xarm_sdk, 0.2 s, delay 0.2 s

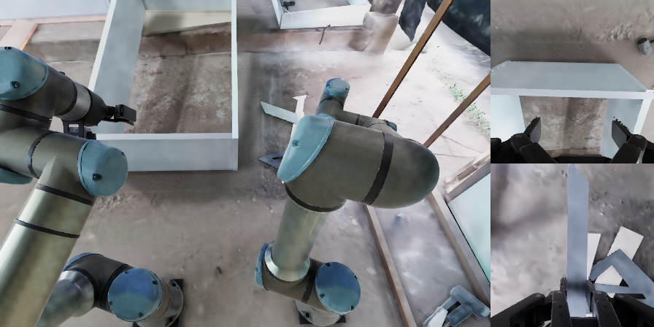R 519 -306 85, -3 4 -100, -17 98 4, 26. L 377 306 428, 50 0 -86, 0 100 -1, 88. Camera -105 -18 936, 56 -2 -83, -3 -100 0
right.set_servo_cartesian([518.8, -306.2, 84.6, 177.7, -1.1, -169.9])
right.set_gripper_position(250)
left.set_servo_cartesian([377.5, 306.5, 427.7, -179.7, 30.3, -179.9])
left.set_gripper_position(850)

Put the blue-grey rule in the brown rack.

right.set_servo_cartesian([412.6, -379.4, 86.0, 178.1, -0.7, -172.2])
right.set_gripper_position(2)
